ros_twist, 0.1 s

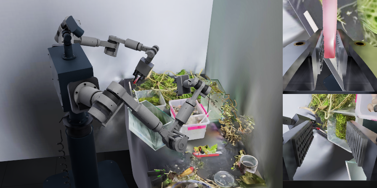R 506 -63 285, 14 79 -59, -10 -58 -81, 40. L 458 427 49, -29 35 -89, 58 -67 -45, 12. Camera -264 -1452 1315, 31 76 -56, 93 -38 0

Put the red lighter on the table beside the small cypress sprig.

right_twist: {linear: {x: 0.000, y: 0.000, z: 0.000}, angular: {x: 0.00, y: 0.00, z: 0.00}}
right_gripper: {position: 0.041}
left_twist: {linear: {x: -0.020, y: 0.042, z: -0.064}, angular: {x: -0.02, y: 0.00, z: -0.01}}
left_gripper: {position: 0.000}
